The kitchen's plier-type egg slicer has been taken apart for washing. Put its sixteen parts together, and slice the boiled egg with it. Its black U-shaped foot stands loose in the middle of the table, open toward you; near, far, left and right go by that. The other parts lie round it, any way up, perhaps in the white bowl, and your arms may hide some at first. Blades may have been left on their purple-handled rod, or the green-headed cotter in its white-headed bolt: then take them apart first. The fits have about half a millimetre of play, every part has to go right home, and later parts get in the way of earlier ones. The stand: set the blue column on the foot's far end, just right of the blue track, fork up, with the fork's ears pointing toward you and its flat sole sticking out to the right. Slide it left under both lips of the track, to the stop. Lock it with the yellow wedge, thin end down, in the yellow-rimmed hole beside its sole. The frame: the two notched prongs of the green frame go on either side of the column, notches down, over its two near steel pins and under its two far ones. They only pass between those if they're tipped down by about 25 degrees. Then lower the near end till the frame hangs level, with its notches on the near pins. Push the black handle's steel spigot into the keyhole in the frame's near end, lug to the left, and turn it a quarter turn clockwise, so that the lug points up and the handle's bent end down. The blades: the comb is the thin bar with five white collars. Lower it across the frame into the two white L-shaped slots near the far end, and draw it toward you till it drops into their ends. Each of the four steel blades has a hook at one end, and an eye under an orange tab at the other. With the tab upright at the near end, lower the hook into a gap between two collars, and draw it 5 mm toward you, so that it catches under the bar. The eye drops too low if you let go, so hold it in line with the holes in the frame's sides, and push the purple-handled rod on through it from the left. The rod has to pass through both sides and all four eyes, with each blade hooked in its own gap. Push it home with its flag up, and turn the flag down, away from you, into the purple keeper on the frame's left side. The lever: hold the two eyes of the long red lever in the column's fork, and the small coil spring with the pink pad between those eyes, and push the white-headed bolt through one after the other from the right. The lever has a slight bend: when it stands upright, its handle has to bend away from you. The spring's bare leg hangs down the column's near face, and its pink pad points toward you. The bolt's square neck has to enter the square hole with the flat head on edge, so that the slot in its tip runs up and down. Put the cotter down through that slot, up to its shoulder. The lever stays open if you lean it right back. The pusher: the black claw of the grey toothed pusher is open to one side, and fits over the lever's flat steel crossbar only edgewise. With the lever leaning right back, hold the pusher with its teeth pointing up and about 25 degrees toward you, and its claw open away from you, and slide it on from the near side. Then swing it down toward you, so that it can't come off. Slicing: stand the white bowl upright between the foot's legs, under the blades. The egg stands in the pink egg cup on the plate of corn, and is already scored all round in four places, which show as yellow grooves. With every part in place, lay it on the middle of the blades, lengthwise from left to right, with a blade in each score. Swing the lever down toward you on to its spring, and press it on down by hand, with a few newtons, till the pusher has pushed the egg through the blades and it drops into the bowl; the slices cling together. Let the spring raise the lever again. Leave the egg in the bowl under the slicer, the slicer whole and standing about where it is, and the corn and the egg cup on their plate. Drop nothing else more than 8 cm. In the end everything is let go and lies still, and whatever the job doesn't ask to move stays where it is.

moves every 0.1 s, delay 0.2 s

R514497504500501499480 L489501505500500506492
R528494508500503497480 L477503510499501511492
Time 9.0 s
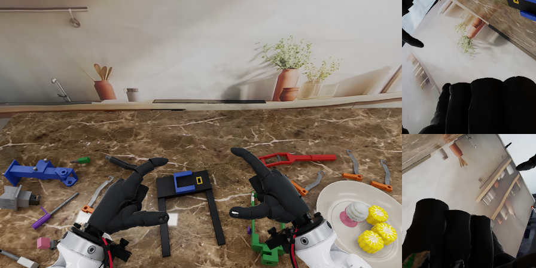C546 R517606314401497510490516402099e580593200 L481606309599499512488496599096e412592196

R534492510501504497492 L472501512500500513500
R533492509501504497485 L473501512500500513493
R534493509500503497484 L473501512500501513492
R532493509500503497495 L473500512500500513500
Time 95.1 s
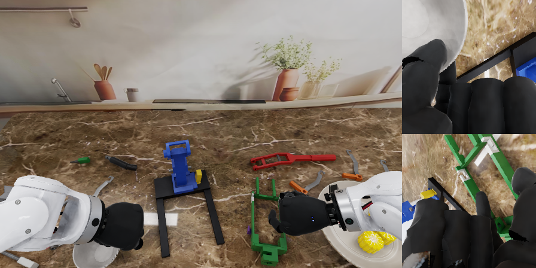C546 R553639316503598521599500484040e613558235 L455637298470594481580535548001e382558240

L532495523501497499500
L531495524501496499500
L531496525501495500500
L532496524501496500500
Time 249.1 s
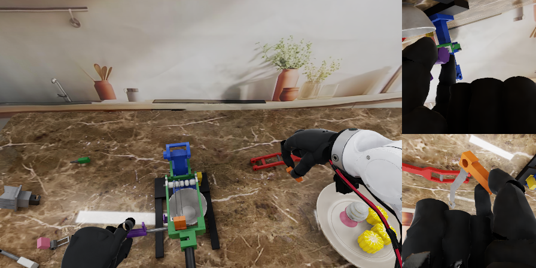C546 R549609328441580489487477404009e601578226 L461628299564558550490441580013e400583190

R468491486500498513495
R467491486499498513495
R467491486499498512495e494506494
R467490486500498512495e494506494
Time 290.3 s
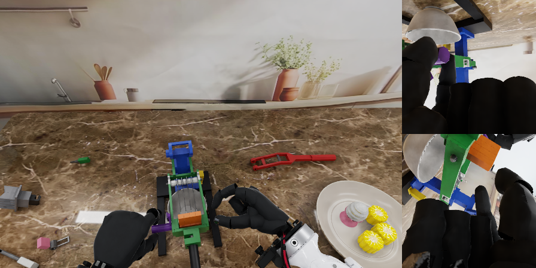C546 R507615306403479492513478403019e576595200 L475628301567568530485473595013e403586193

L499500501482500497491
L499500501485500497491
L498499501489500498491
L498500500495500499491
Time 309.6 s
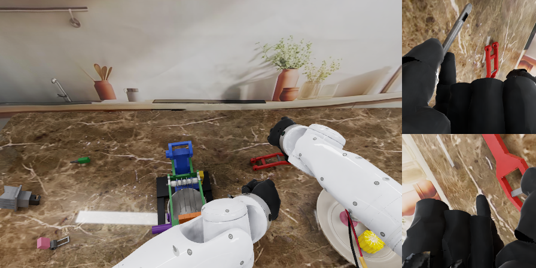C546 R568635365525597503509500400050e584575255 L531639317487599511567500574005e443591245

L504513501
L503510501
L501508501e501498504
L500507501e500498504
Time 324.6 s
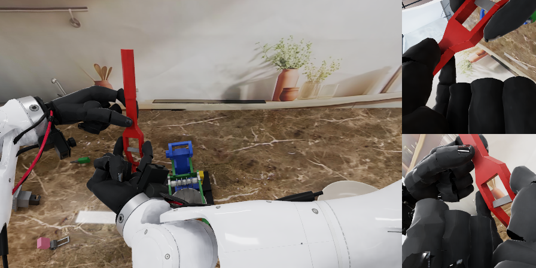C546 R464585328522508597598496479037e567560273 L467574335598495480520543588010e426593238

hold
R500501499500499500514
R500501499500499500510
R500501499500499500510
R500500500
hold
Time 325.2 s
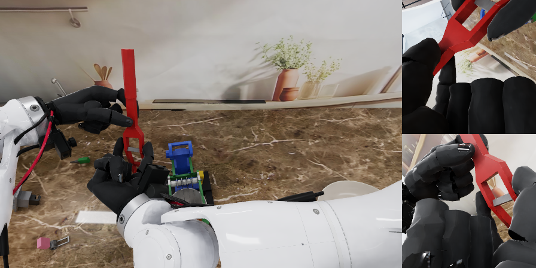C546 R464586327521508597598496480040e567560273 L467574335598495480520543588010e426593238

hold
R500495499500501499509
R499492496500501500509
R497495490
R496501487
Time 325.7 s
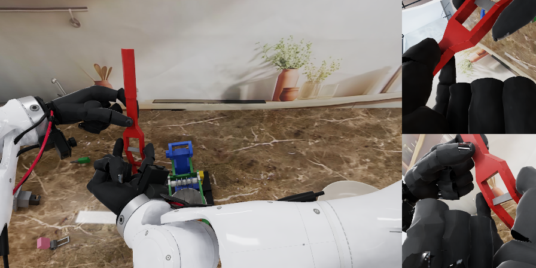C546 R464585327521508597598495479046e567560273 L467574335598495480520543588010e426593238

R497505487
R498504489
R498503491
R497503491
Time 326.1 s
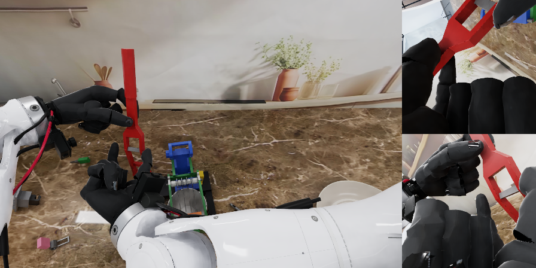C546 R464585323521508597598496479048e566561273 L467574335598495480520543588010e426593238

R498503491
R498503492
R498503493
R499502495
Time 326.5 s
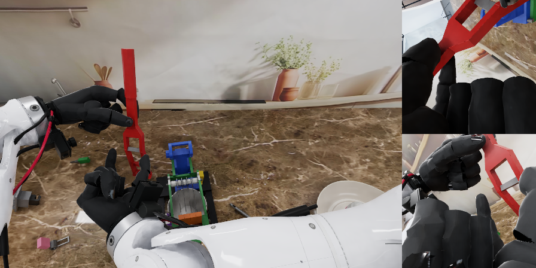C546 R463586320521508597598496479048e566562272 L467574335598495480520543588010e426593238

R500501498
hold
hold
hold
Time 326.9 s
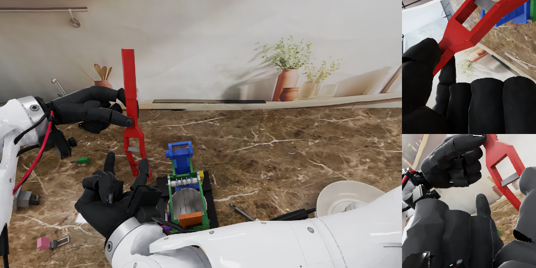C546 R462586319521508597598496479048e566563272 L467574335598495480520543588010e426593238

R506492499493500503500
R512483498485500506500
R515475498482500509500
R515474498483501509500
R515477499483501509496
R514479499483500510500
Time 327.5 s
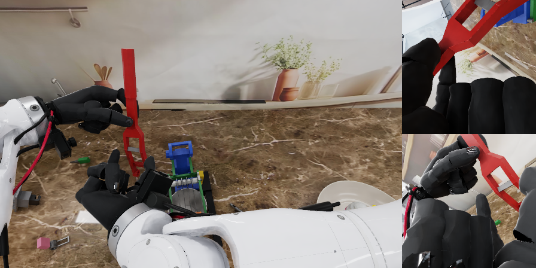C546 R467581317520530593598499479048e573561271 L467574335598495480520543588010e426593238

R516483499484501511500
R516486499484501511500
R516491498483501511500
R516492499484502511500
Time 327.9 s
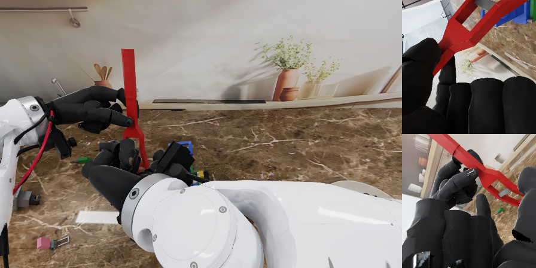C546 R473575316514555582597507478047e581560268 L467574335598495480520543588010e426593238

R516498499484502512500
R516502499484502512500
R518506499484503512494
R517507499485503512494
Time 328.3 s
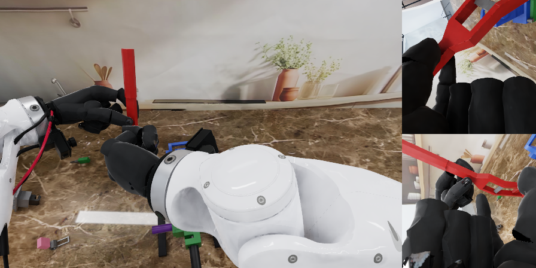C546 R479573315505575566595517473047e588561263 L467574335598495480520543588010e426593238

R517510499485504512500
R518511499485504513500
R518511499486504513500
R519511499486505513500
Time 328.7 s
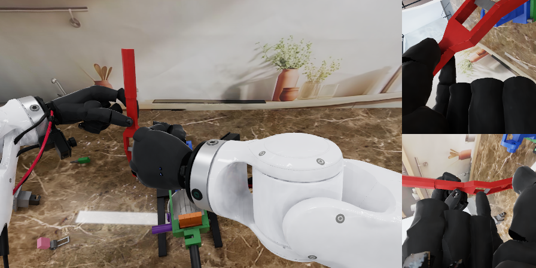C546 R486577314492588548590527465040e596562256 L467574335598495480520543588010e426593238

R518512499486506513496
R519512499486506513500
R519513499486506514500
R520513500487508514500
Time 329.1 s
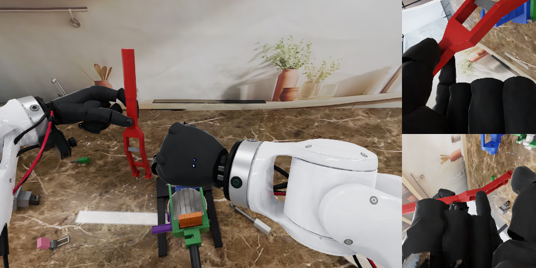C546 R492581313477593530581535453037e603563248 L467574335598495480520543588010e426593238

R520514499487508513500
R519514498488508513500
R520514499488509513495
R519514498488510513495
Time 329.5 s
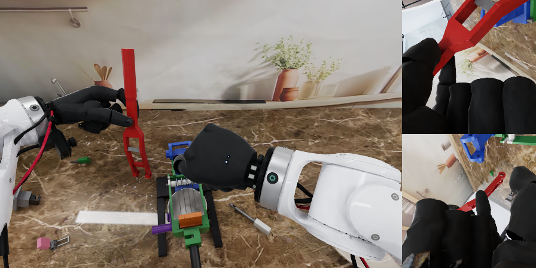C546 R499585312460590516568541439036e608563239 L467574335598495480520543588010e426593238

R520514498489511513500
R520515497489511513500
R520515497489512513500
R520515497490512512500
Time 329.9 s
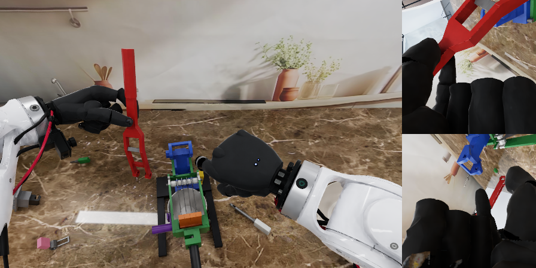C546 R507590312444583509550541424031e612562231 L467574335598495480520543588010e426593238

R520515496491513512500
R520515496491514511500
R519515496490514511500
R518514496491514511500
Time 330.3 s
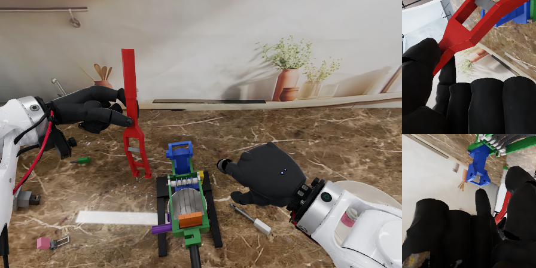C546 R515595311432572510527537411031e615560224 L467574335598495480520543588010e426593238

R519515496492515510500
R519515495492515509500
R520516495492516508500
R520516495492517508500
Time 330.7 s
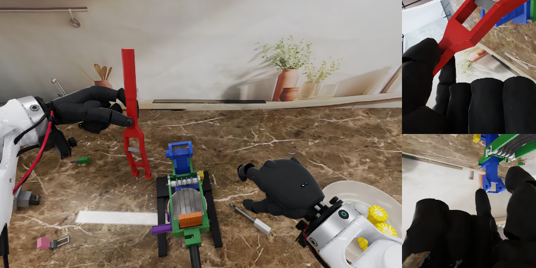C546 R523601310424563517502529404031e616560218 L467574335598495480520543588010e426593238

R519522495493517507500
R518526495493517507500
R518532496493517506500
R517534496494516504500
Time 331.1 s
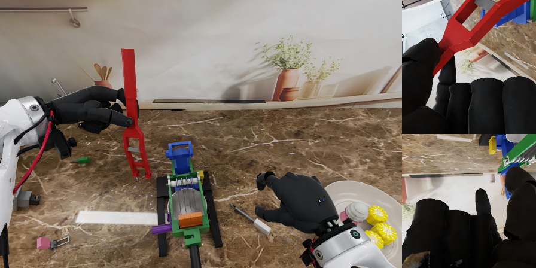C546 R531608308423556530476518405031e615563213 L467574335598495480520543588010e426593238

R513529497495512503500
R512529497496511502500
R514532498496512501500
R513534497495512502500
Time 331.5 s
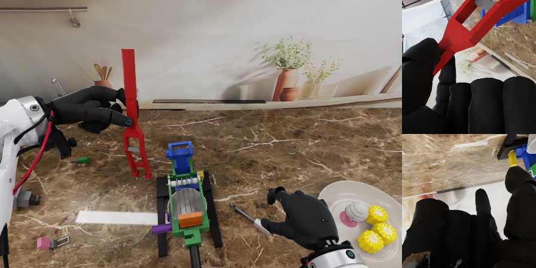C546 R537619307427555541456509411031e610569208 L467574335598495480520543588010e426593238

R509522498497508501500
R507518499497506500500
R507518499498506500500
R507518499498506501500
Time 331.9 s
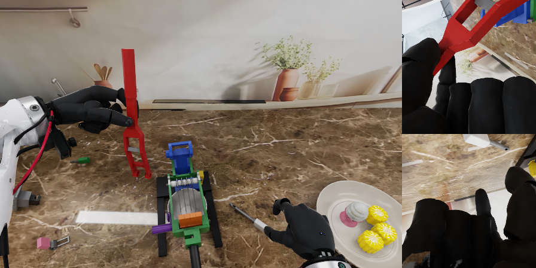C546 R541630306432556548445505417031e605575205 L467574335598495480520543588010e426593238

R506516499498505501500
R506512499498504500500
R505510499498504500500
R504509500499503500500
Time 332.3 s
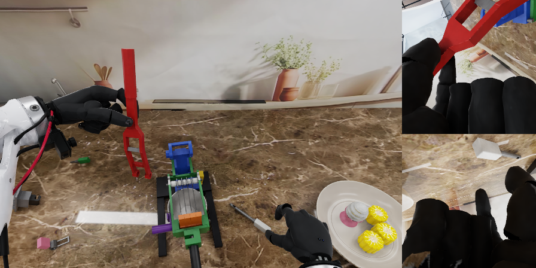C546 R543636306435556551439502421031e602579204 L467574335598495480520543588010e426593238

R503509499499503500500
R503508499499503500500
R503508499499503500500
R503506500
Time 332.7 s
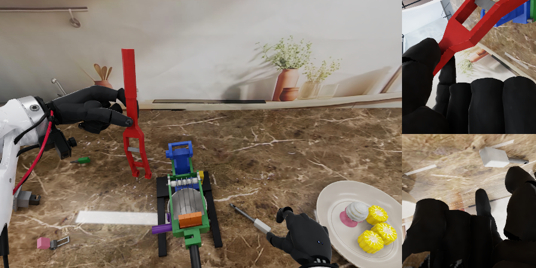C546 R544639306438557553436501423031e600580203 L467574335598495480520543588010e426593238

R502504500
hold
hold
hold
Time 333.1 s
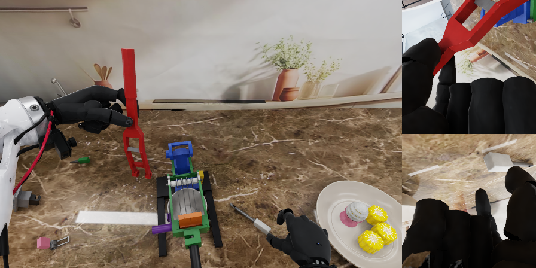C546 R545641306439558554434501425031e599581203 L467574335598495480520543588010e426593238

hold
R498505503
R496509506
R495509507
R497505504
R498505502
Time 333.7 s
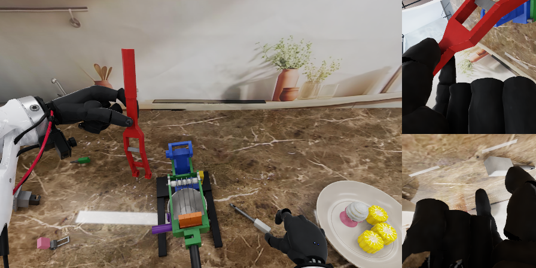C546 R544643307439558554434501425031e598583204 L467574335598495480520543588010e426593238

R497506503
R496506503
R496505503
R497506503
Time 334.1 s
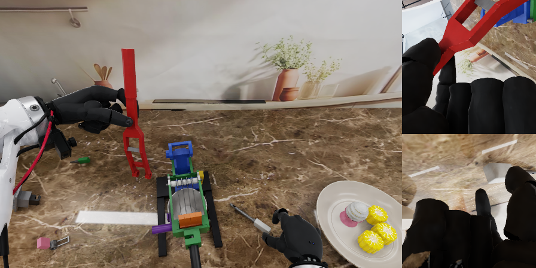C546 R544646308439558554434501425031e596584205 L467574335598495480520543588010e426593238

R498504503
R499501502
R499500501
hold
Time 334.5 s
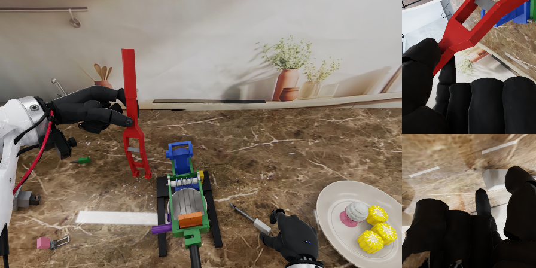C546 R543648309439558554434500425031e594586205 L467574335598495480520543588010e426593238

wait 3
R498501501
R497503502
R497504502
R498505502500501501500
R499503501
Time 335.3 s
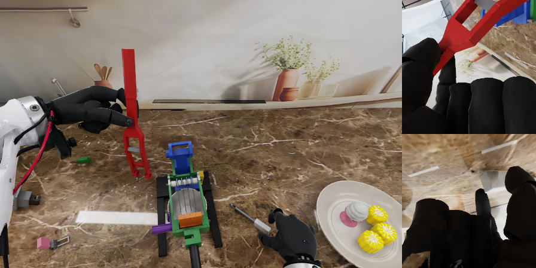C546 R542649309439558554434501425031e593586206 L467574335598495480520543588010e426593238

hold
hold
hold
R499499502500500500484
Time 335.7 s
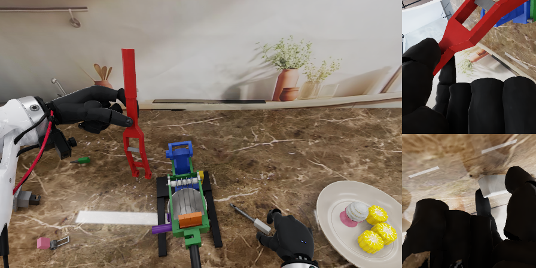C546 R541649310439557555434500425031e592587206 L467574335598495480520543588010e426593238

R497497504500500500484
R497498504500500500481
R497499502500499500488
R499500500500499500492
R500500500500500500492
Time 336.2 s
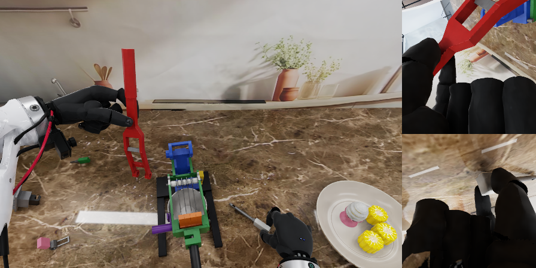C546 R541649311439557555434500425012e592587207 L467574335598495480520543588010e426593238

R500500500500500499492
hold
hold
hold
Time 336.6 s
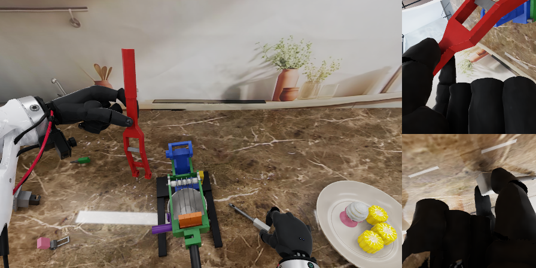C546 R540649311439557555434500425012e592587207 L467574335598495480520543588010e426593238

R500486500
R500471501
R497464510501493501492
R494467517501487502492
R497477516502490501492
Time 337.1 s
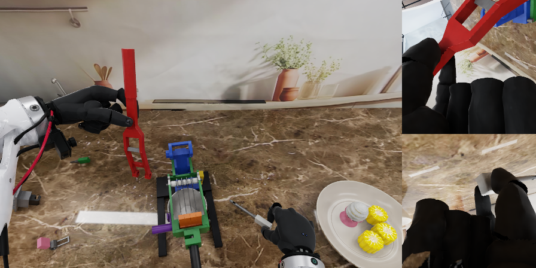C546 R540642311438558553435500424012e595585208 L467574335598495480520543588010e426593238

R495479518502489501492 L509492495504497501494
R492478522500484502492 L517483489509494503494
R494471528502482502492 L523479485512494504494
R495470529502482502492 L524480485513493504494
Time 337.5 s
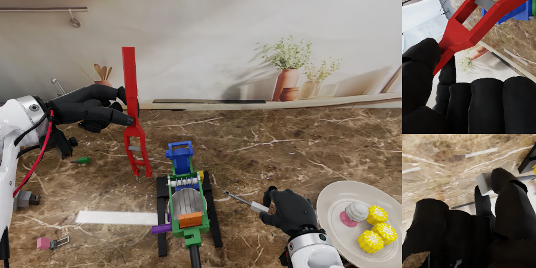C546 R537633318428556541450499413012e601580213 L469572334599497484516539591010e428594236

R496472529501483501492 L525482485513493504494
R497472530502483501492 L526484485513493504494
R499482519502490501492 L517490490508496502494
R500482519501491501492 L519493491508496502494
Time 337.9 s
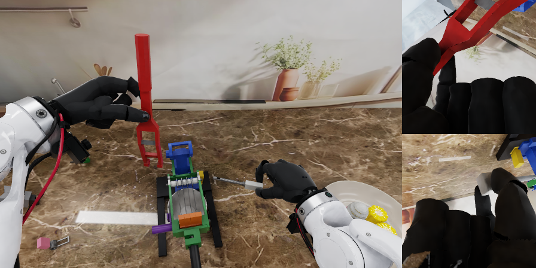C546 R533623328417553520475498403012e606574222 L477564329600505495503522597010e433597228

R494479521500485502492 L521493494512492504494
R498481520502490501492 L519495492508497502494
R499483519502491501492 L518498493507497502494
R495484517500488501492 L517499497510494503494
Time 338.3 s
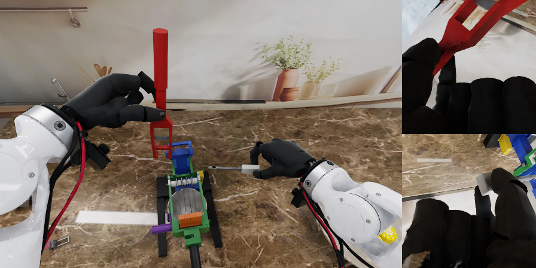C546 R532615336414551506493499400012e605572230 L484561326599510505494509599010e438599221

R497482519501490501492 L520499494508496502494
R495485515501492501492 L517502496507497502494
R492490511500494501492 L515502498507497502494
R492490509500495501492 L514504498506497501494
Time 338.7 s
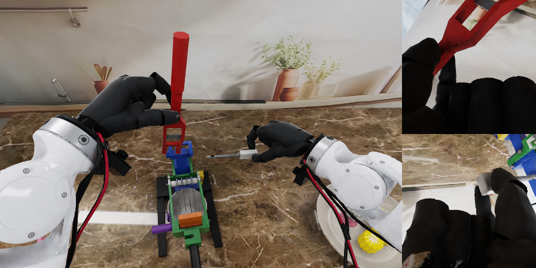C546 R530609342414550493508500400012e603571237 L490560325598512514487496599010e441599216

R494492507500495501492 L512504499504497501494
R496494505501497501492 L509504499502498501494
R495498502 L505504500
R493500500 L502507501
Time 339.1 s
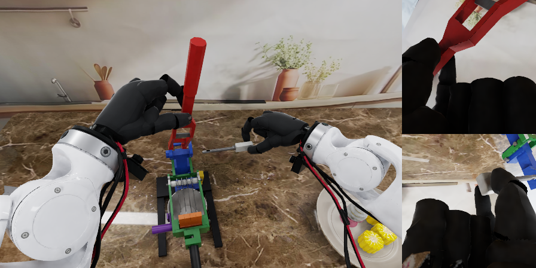C546 R527606345414549487515501401012e601571242 L495561325597513520482488598010e443599212

R492500499 L501508502501500500494
R492499499 L501509502
R494499499 L501507502
R496499499 L501504501
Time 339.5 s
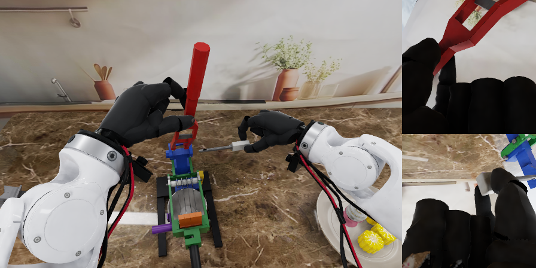C546 R525606345414549487515501401012e600571243 L495563326597513520482486597010e443599211

R498499499
hold
hold
hold
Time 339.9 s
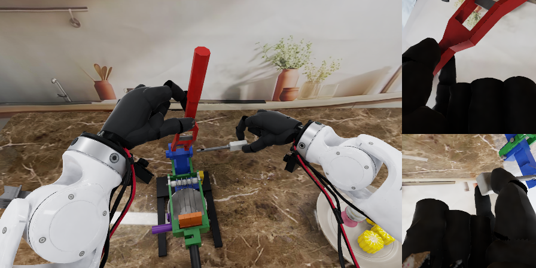C546 R524605345414549487515501401012e599571243 L496564326597513520482486597010e443599211

R498500500
R496501500
R494501500
R495500501500501500492
R497499501
R498499500
hold
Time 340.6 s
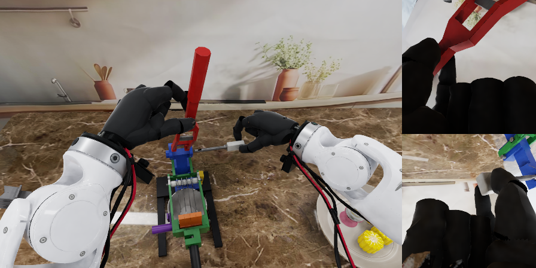C546 R522606345414549488515501401012e599572243 L496564326597513520482486597010e443599211

hold
R498500500
R496500499
R495500499
R495500499
R497500499
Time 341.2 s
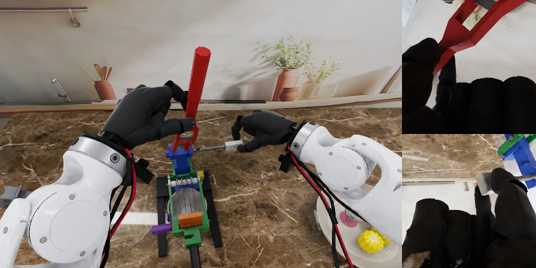C546 R521605345413549488514501401012e598572243 L496564326597513520482486597010e443599211

hold
hold
hold
L500503501
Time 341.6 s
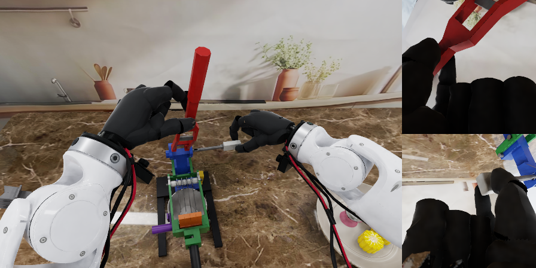C546 R520605345413549488514501401012e598572244 L496564326597513520482486597010e443599211

L500506502
L500507502500499501494
L500505501
L500504501
L499505501
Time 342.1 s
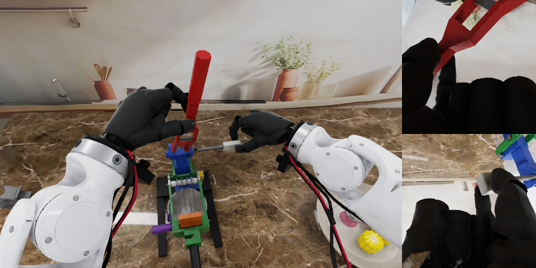C546 R520605345413549488515501401012e598572243 L496566327597514521481486597010e443599211

L499505501
L500503501
L501501501
L502501501
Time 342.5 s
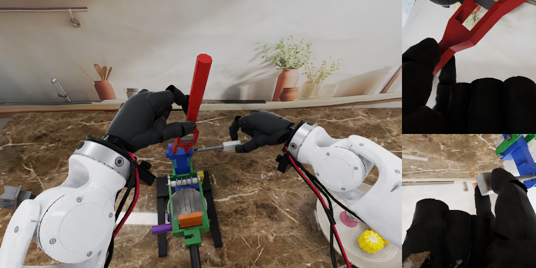C546 R520605345413549488515501401012e598572243 L496567327597514521481486597010e443599211

L503500501
L500501500500501498494
L497502500500501497494
L494504501500500497494
